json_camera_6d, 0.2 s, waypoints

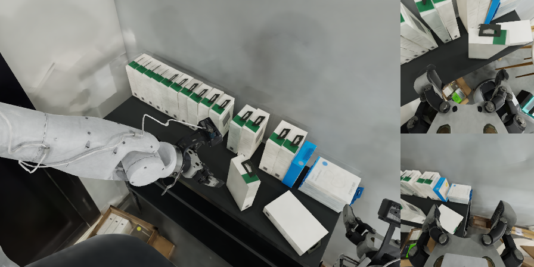R 381 181 575, 43 -49 76, 89 36 -27, 120. L 29 89 749, 64 15 75, 47 70 -54, 120. Camera 812, 0 -62 -78
{"right": {"position": [0.381, 0.181, 0.575], "rotation": [0.137, -0.796, -0.590, 0.893, 0.357, -0.273], "gripper": 0.120}, "left": {"position": [0.029, 0.089, 0.749], "rotation": [0.605, -0.702, -0.375, 0.469, 0.695, -0.545], "gripper": 0.120}}

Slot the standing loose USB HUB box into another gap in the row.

{"right": {"position": [0.381, 0.181, 0.575], "rotation": [0.137, -0.796, -0.590, 0.893, 0.357, -0.273], "gripper": 0.120}, "left": {"position": [0.047, 0.095, 0.731], "rotation": [0.621, -0.685, -0.382, 0.437, 0.707, -0.556], "gripper": 0.120}}
